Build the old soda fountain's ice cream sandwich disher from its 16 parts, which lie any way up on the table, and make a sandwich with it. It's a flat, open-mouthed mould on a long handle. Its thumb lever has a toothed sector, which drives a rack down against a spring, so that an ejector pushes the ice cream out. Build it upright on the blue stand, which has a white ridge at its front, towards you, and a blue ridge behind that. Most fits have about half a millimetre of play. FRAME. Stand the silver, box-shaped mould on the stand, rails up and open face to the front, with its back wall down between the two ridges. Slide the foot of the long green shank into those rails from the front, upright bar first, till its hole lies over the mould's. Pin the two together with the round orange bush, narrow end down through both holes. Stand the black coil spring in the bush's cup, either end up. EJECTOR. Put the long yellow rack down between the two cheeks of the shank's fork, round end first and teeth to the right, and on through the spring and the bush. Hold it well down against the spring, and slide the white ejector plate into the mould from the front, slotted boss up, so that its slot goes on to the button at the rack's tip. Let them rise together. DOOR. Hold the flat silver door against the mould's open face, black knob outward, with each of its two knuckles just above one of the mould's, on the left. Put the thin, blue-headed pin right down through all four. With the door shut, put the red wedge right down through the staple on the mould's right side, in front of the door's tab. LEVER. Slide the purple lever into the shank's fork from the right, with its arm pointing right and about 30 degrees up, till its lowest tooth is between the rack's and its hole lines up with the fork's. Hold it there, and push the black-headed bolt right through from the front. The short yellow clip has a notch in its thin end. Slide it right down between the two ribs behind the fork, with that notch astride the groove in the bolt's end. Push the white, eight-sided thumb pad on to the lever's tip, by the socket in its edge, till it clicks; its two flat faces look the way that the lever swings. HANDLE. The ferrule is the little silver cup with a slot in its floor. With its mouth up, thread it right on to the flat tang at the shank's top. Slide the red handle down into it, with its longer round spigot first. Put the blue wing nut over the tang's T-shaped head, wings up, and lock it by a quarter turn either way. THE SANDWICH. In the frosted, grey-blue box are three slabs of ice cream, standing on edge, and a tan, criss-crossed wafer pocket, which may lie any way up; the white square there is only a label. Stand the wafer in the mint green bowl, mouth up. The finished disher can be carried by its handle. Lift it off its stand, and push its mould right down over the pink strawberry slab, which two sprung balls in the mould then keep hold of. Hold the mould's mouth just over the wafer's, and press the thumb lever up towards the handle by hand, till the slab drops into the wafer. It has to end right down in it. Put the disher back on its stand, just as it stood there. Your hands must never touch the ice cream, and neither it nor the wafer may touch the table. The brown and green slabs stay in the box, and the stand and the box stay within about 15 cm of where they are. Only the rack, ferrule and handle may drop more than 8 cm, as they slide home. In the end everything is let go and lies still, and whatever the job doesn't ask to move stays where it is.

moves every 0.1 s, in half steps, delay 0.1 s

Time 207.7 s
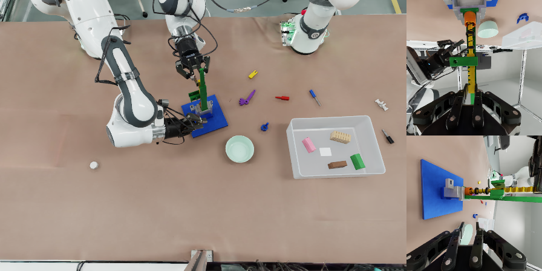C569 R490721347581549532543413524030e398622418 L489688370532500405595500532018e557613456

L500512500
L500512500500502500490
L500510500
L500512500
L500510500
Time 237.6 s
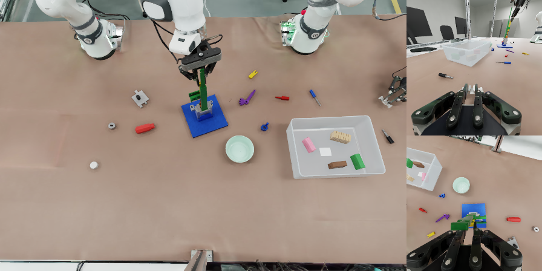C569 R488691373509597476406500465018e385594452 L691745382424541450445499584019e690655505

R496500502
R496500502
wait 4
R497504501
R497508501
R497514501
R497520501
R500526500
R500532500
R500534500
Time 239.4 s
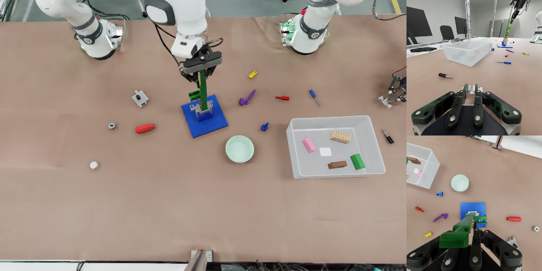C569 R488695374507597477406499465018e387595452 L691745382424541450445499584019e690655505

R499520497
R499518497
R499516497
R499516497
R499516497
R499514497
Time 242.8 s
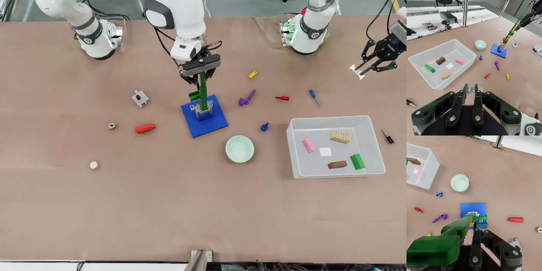C569 R488698373509597476406500466018e387595452 L633697388446579471430478568019e648612522

L457482514531462463490
L458482512528460461490
L458482512524460459490
L458482512519458456490
L458480512516456454490
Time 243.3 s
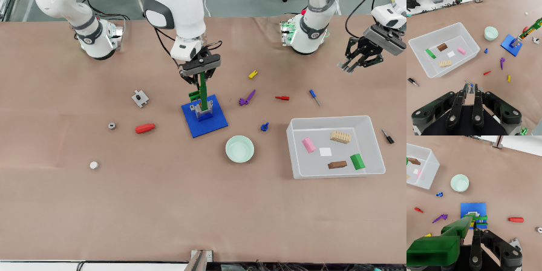C569 R488698373509597476406500466018e387595452 L620694389472594479413485548019e636607521

L460480513510456452490
L461478512505454452490
L461478512499454451490
L458478508492454451490
L455476506484454451490
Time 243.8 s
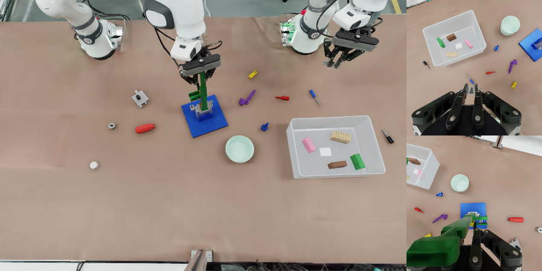C569 R488698373509597476406500466018e387595452 L607693392504598480403508524019e626604521

L451476501480456451490
L445474498474458454490
L439470494468460456490
L433470491460464458490
L430470489454466459490
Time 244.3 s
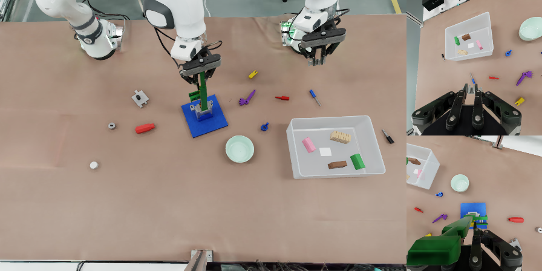C569 R488698373509597476406500465018e387595452 L594693395534590471406534497019e617604521

L426472487447470464490e445490484
L424472483442474468490e437494484
L416476481434480478490
L408478478429484483490
L392486474420492497490
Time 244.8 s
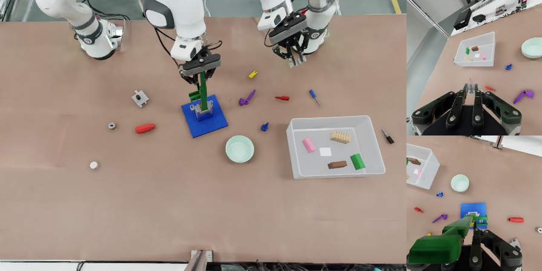C569 R488698373509597476406500465018e387595452 L576694397551570451414542471019e607604521

L377490469414500508490e420544530
L366498468418508521490e426552535
L360502466422514533490
L355510463440514534490
L355510459451512529490
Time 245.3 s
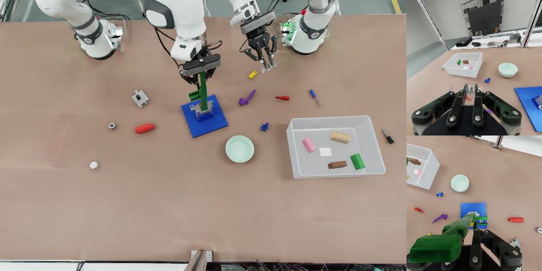C569 R488698373509597476406500465018e387595452 L549703397538553424408512463019e594610524

L358510449461506514490
L358516446469502505490e367566482
L370522445475500499490e369564470
L379524445479500497490
L394526444480498495490
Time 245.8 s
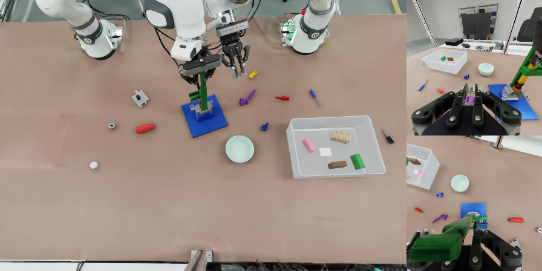C569 R488698373509597476406500465018e387595452 L522713395530550419406501466019e576618521

L401526447478498494490
L406530447478498494490
L410534447476498493490
L420536446479496492490
L429538447479496492490
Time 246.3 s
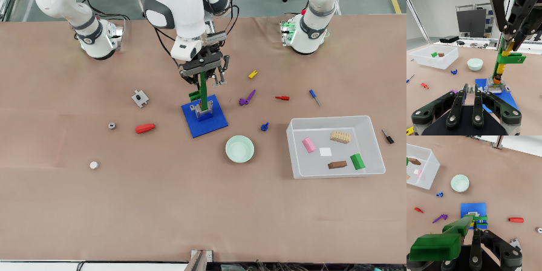C569 R488698373509597476406500465018e388595452 L504722392529550418406500467019e561626513

L438540447481496493490
L442540449481496493490
L446540450482496494490
L448540451482496494490
L455542450482496494490
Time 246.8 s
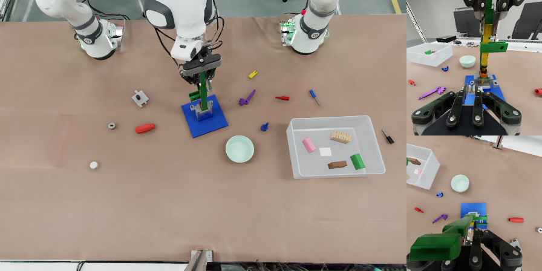C569 R488698373509597476406500465018e388595452 L491730388529548417406500467019e551635508

L459542451484496495490
L473540452484496495490
L483538453484494495490
L496530456484494495490
L503524460486494496490
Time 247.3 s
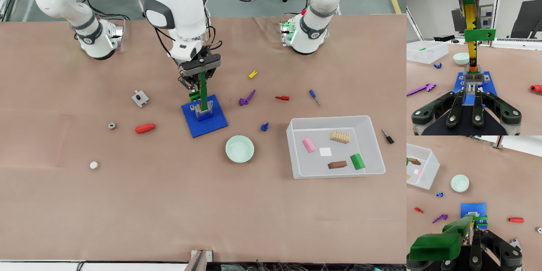C569 R488698373509597476406500465018e388595452 L485737385530547417406500466019e546643504

L507516465486496496490
L510510467486496496490
L511506469486496496490
L510504471488496497490
L510504471488496497490
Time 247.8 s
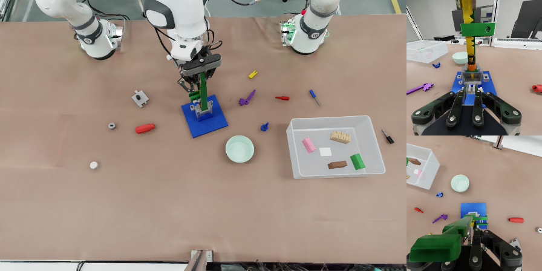C569 R488698373509597476406500465018e388595452 L485739384530547417406500466019e545646502

L510504471488496497490
L510504471488496497490
L510504471488496497490
L509504473489496496490
L504502477490498497490
L501498487493500496490
L500496493
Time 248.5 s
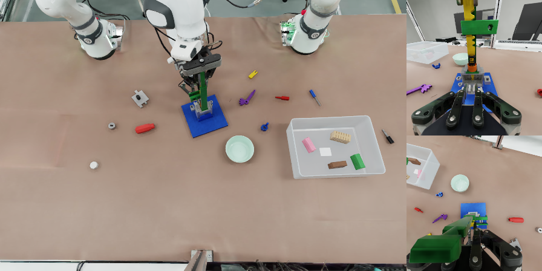C569 R488698373509597476406500465018e388595452 L486740380532543416406500465019e544648502

L500492496
L502492497
L502492497
L502492497
L502492497
L503492495
L505492496
L503492495
L502494497
L503494495
L503494495
L504494493
L505496491500500500490
L506496490
L504496489502498501490
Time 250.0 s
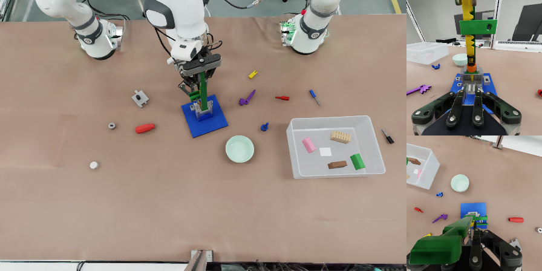C569 R488698373509597476406500465018e388595452 L486740380532543416407500464019e543649502

L504498489
L503498490
L502498492503500502490
L502498497
L499500497
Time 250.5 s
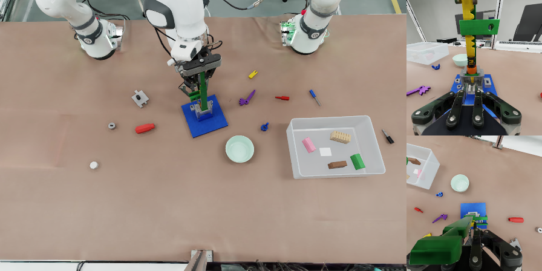C569 R488698373509597476406500465018e388595452 L487740378533543416407500463019e543649501

L499500497
hold
hold
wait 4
L503498502
L505498503
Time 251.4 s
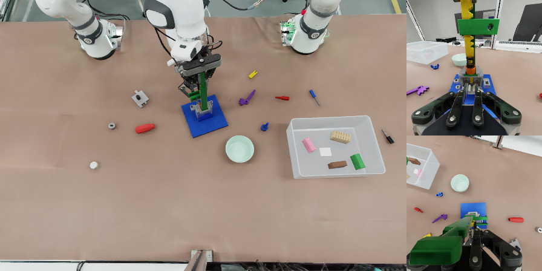C569 R488698373509597476406500465018e388595452 L486740378532544416407499464019e543649500

L505498503
L505498503
L505500503
L506500501
L507500500504500498490
L507500500
L506500497
L506500497
L505500499
L505500499504498498490
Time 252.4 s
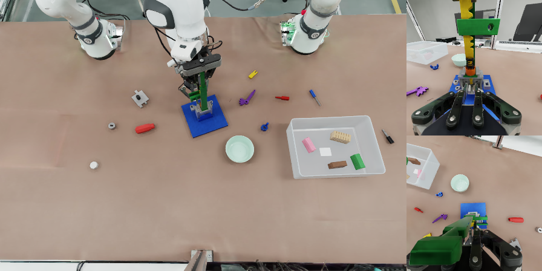C569 R488698373509597476406500465018e388595452 L486740377533544416407499463019e543649500

L504500500
hold
hold
hold
hold
hold
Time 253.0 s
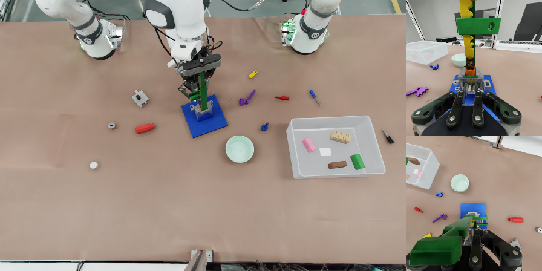C569 R488698373509597476406500465018e388595452 L487740376533544416407499463019e542649499

hold
hold
hold
hold
hold
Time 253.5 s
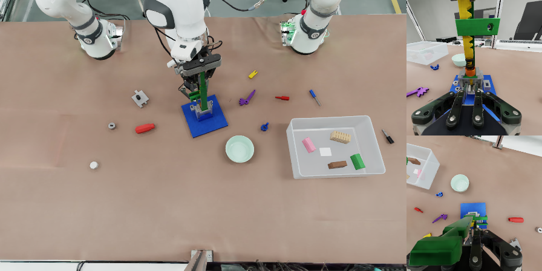C569 R488698373509597476406500465018e388595452 L487740376533545417407500463019e542649499

hold
hold
hold
hold
hold
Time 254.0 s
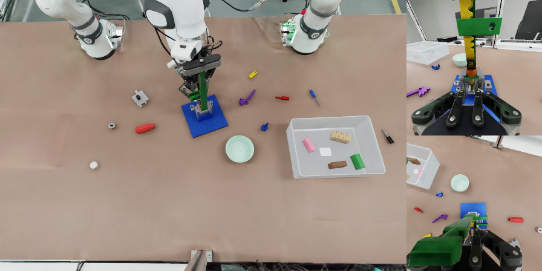C569 R488698373509597476406500465018e388595452 L487741376534545417407501462019e542648499

hold
hold
hold
hold
L501498498
hold
L503500499
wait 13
L501498498
hold
L501496498
L501496498
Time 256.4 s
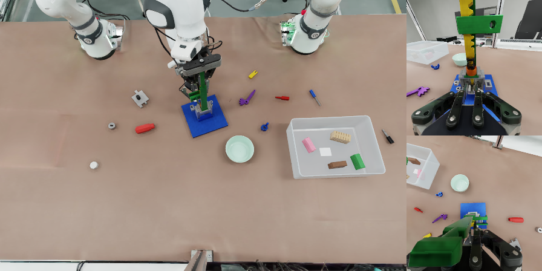C569 R488698373509597476406500465018e388595452 L487741376534545417407501463019e542648499

L501496498
L501496498
L501496498
L501496498
L501496498
L501496498
L500496500
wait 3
L500498500
L502498497
L504500493
L506500490
L506500485
L507502483
L508502482
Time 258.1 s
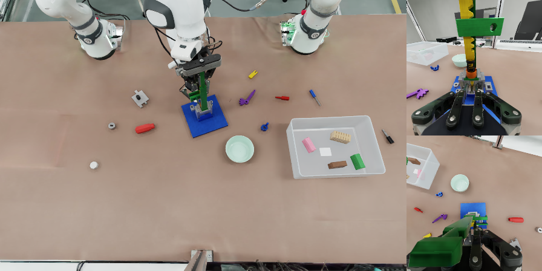C569 R488698373509597476406500465018e388595452 L488740375533545417407500463019e542648499

L509504480
L509504480
L508504479
L509502480
L508502482
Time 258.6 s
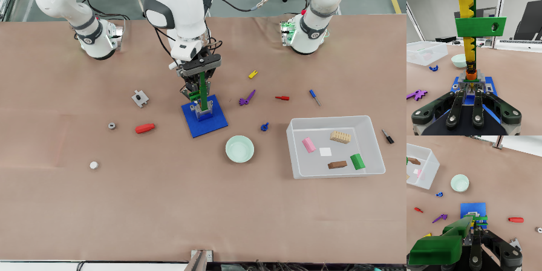C569 R488698373509597476406500465018e388595452 L488740373533545417407500463019e542648498

L507502483
L506502485
L506502485
L505502487
L503502490
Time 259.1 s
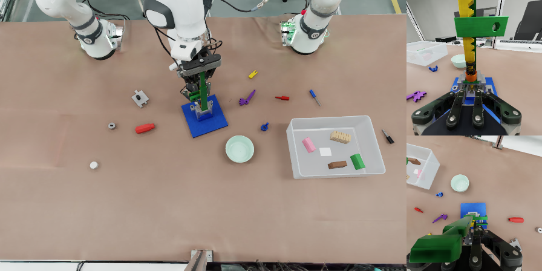C569 R488698373509597476406500465018e388595452 L489740372533545417407500463019e542648498

L503502495
hold
hold
L501502498500500500514
L500500500500500500508
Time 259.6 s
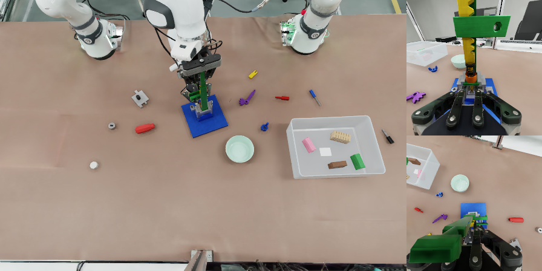C569 R488698373509597476406500465018e388595452 L489740371533545417407500463019e542648497

L500500500500500500508
hold
L495502504
L494502506
L494502506
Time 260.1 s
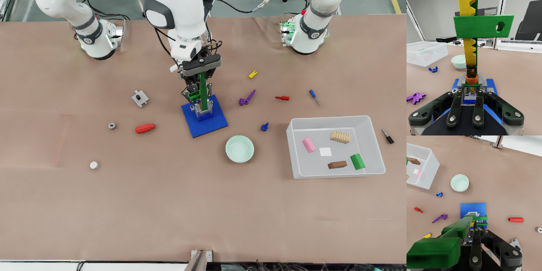C569 R488698373509597476406500465018e388595452 L490740371533545417407500463027e542648497

L494502506
L494502506
L494502506
L494502506
L494502506
L494502506
L495502504
L495500504
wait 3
L497498505
L495496509
L492492514
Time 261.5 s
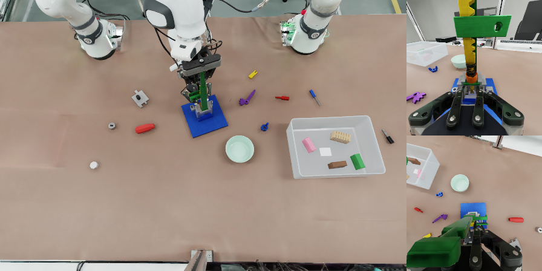C569 R488698373509597476406500465018e388595452 L489740372533545417407500463027e542648498

L493490517
L490484524
L489478531
L489472538
L487468541
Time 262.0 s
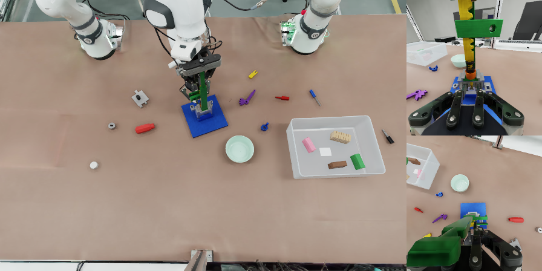C569 R488698373509597476406500465018e388595452 L487739376532545416407500464027e543647499

L492474530
L497482517
L501488505
L505492499
L503494499
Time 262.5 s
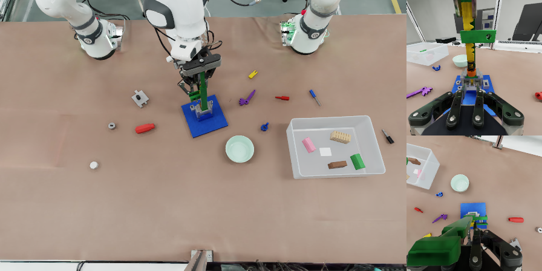C569 R488698373509597476406500465018e388595452 L486736379532544416407500464027e544646501

hold
hold
hold
R500498500
R500494500
R500490500
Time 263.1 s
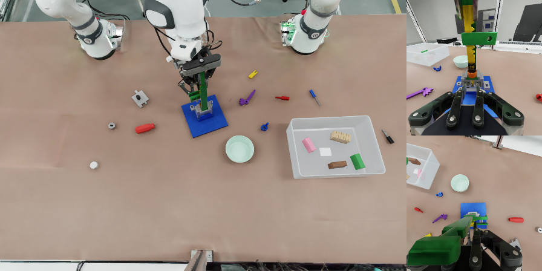C569 R488698373509597476406500465018e387595452 L486735379533544417407500463027e544645501

R500484500
R500480500
R500478500
R500478500 L500504500
R501478498 L500504500
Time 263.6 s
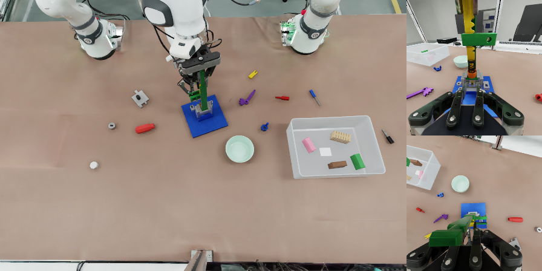C569 R487695373509597476406501466018e386594452 L486735380533544417407500463027e544645501

R503480499 L500504500
R503484499 L500504500
R503488499 L500504500
R503490499 L500504500
R503492499
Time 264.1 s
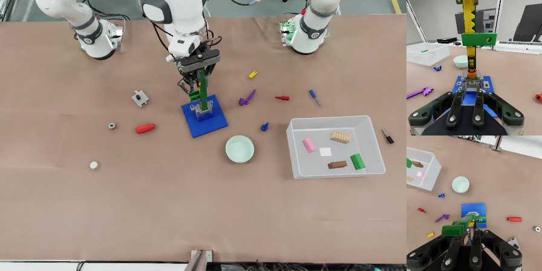C569 R487693373510597476406501466018e385594452 L486735380533545417407499463027e544645501

R503492499
R503492499
R503494499
R503494499
hold
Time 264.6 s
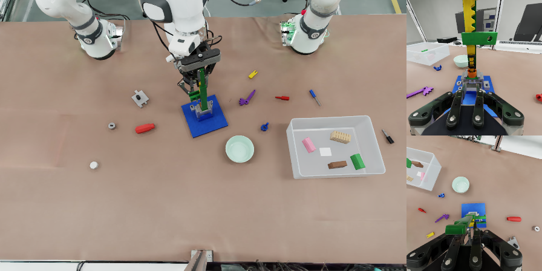C569 R487692373509597476406500466018e385594452 L486736380533545417407499463027e544645501

hold
hold
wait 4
R504498498
hold
hold
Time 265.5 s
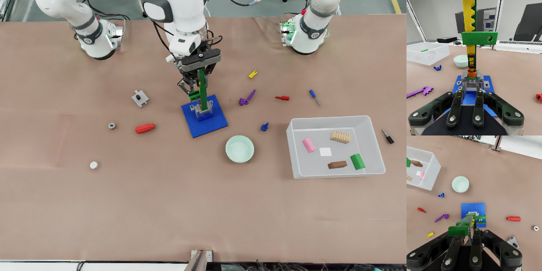C569 R488692374508597476406500466018e386594452 L486736380533545417407499463027e544645501

hold
hold
R501498498500500500514
R501498498500500500509
R500498500500500500509
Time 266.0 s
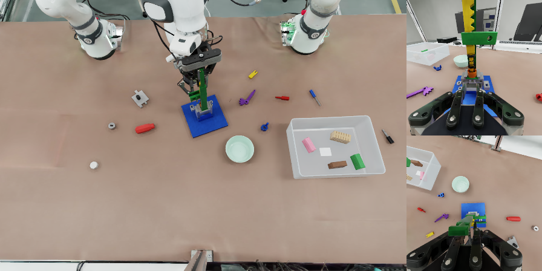C569 R488692374508597476406500466025e386594452 L486736380533545417407500463027e544645501

R500500500
R497506501
R497510501
R497510501
R497510501
R497510501
R497510501
R497510501
R497510501
R497508501
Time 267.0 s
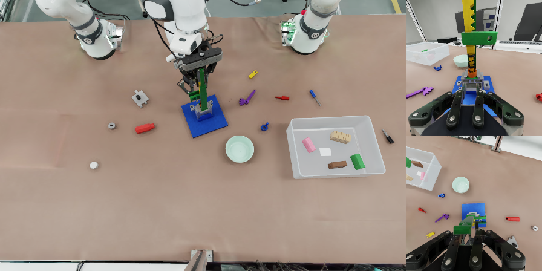C569 R488691373508597476406499466026e386594452 L486736380533545417407500463027e544645501

R497506501
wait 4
R501496498 L505498503502500501500
R503492499 L509496508
R501484503 L521490519508500502500
R500476504 L535484532511500504500
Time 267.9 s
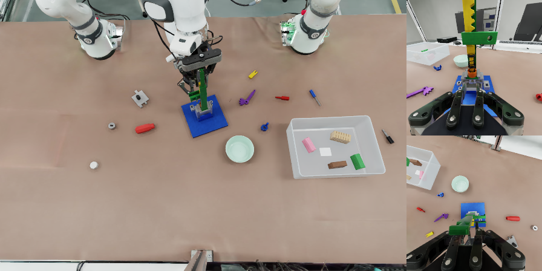C569 R487692374507597477406499466026e386594452 L486736380533545417407500463027e545644501

R499466506 L549478543517500507500
R497456510 L560472552520500509500
R496456511 L572472559524502510500
R495458513 L581472559526502511500
R493466512 L596476561530502513506
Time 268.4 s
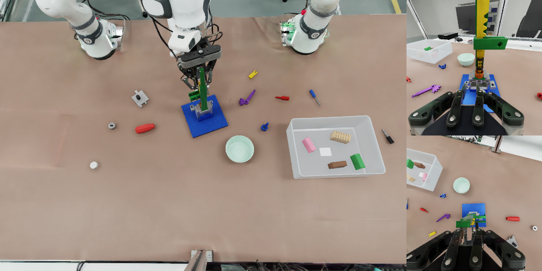C569 R488688374509597476406501466026e384593453 L492731385532553422408500462027e550634503

R494474510 L607478563534502513506
R493482508 L618480560538502515508
R494486506 L625484560541502517500
R494488506 L625490555542502515505
R494488506 L622498553542502515500
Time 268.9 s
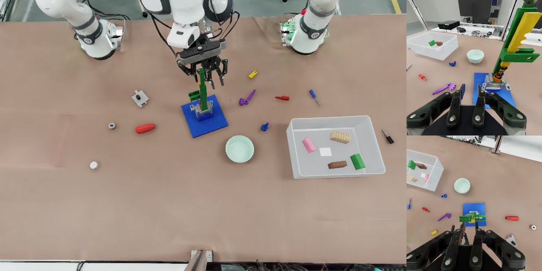C569 R488686375510597476406501466026e383593453 L509724390528568432408498461035e564615503

R494488506 L611506549539504513505
R494488506 L601512545534506513500
R494488506 L592514540531506511500
R495488504 L586516535529508510500e600424433
R498490503 L585518529529508510500e598432432
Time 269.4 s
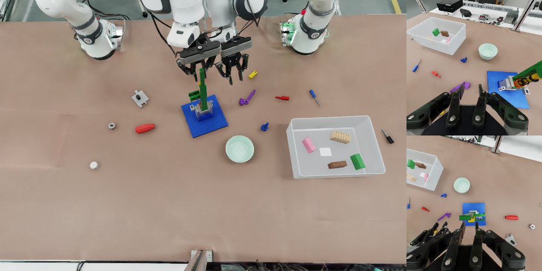C569 R487685375509597477406500466026e383592454 L527721393523581446409498458039e581599496

R497494501 L585522529529508510500
L588528528532508509505
L589530527532508509505
L592532524531508511508
L593532523531506511500
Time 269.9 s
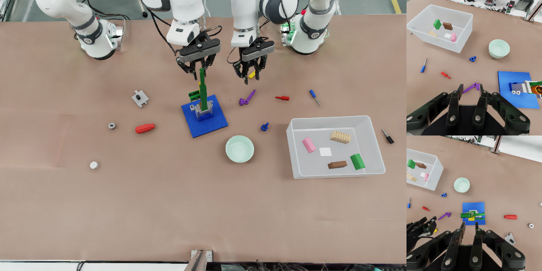C569 R487684376509597477406500466026e382592454 L543720392517590460409499459045e596591489

L602532520530506513505
L607532519531504514500
L617534518531504514500e571484477
L628534515533504515500
L640540518535504516500
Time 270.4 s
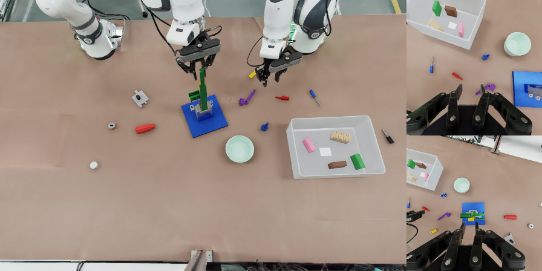C569 R487684375508597477406500465026e382592454 L564722390508597479409499460049e607587485

L650546521539502516500
L658550528542502515500
L657552532543502514500
L645556537541502513500
L636560536538502511500
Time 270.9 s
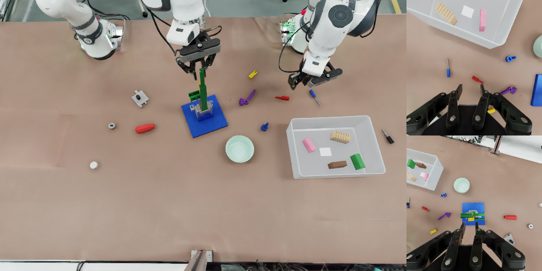C569 R487684375508597476406500465026e382592454 L595727391497600502408498460049e617586479

L611556533533502510500
L592550529530502508500
L565544524525502505500
L548538521521502503500
L534532520518502501500
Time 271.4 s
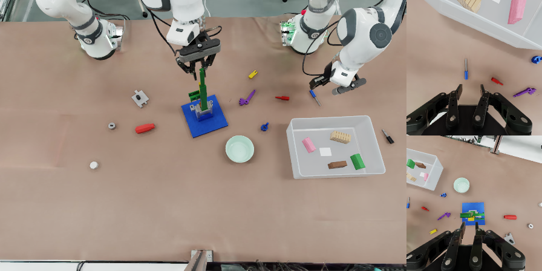C569 R487684376508597477406500466026e382592454 L613733395490598516409497459049e619585471

L529528522516504500500
L523524520513504498500
L518522520510504499500
L513518517510504499500
L510516518508502498500
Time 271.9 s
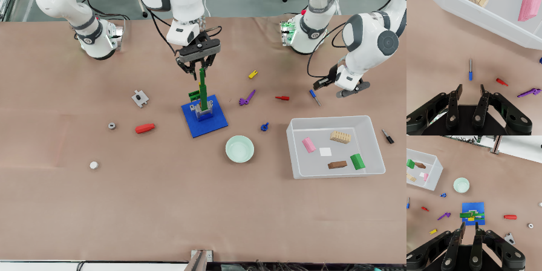C569 R487684375508597477406500466026e382592454 L616735395488597520409497459049e620585466

L507516516508502498500
L506516517508502498500
L506516517508504498500
L506516517508504498500
L504516516506502497500
L504516516506502497500
L504518516506502497500
L504518516506502497500
L504518516506502497500
L504518516506502497500
L504518516506502497500
L505516515506502497500
L505512512506502497500
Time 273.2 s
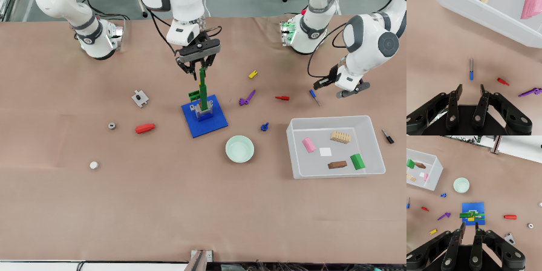C569 R487684375508597477406500466026e382592454 L617736397488597522409498459049e620586465

L506506506
L504500500
L505498499
L504498500
L504498500
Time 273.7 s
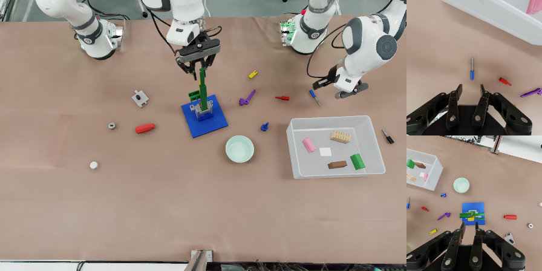C569 R487684375508597477406500466026e382592454 L617737397488596524409499459049e620586463

L504498500
L504498500
L504498500
L504498500
L504498500
L504498500
L504498500
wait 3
